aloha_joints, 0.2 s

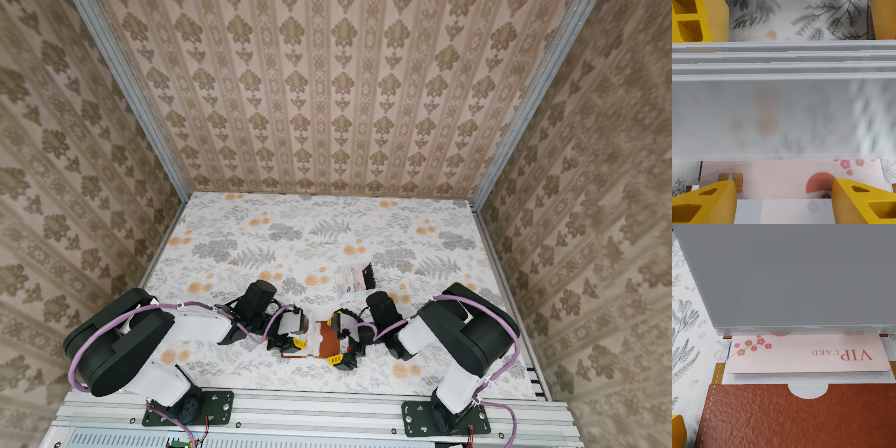R joints 33 99 18 40 -47 -32, 167 -28 15, -4 89 -45, 100 3 -2, 92. L joints -39 87 23 12 38 39, 178 50 20, 2 -78 -62, -100 -2 -1, 42. Camera -116 -40 837, 65 1 -76, 3 -100 1
[-0.686, 1.525, 0.407, 0.212, 0.663, 0.688, 0.45, 0.578, 1.735, 0.320, 0.694, -0.819, -0.562, 0.99]

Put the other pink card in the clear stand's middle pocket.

[-0.677, 1.537, 0.388, 0.233, 0.698, 0.696, 0.44, 0.609, 1.757, 0.360, 0.736, -0.784, -0.517, 1.00]
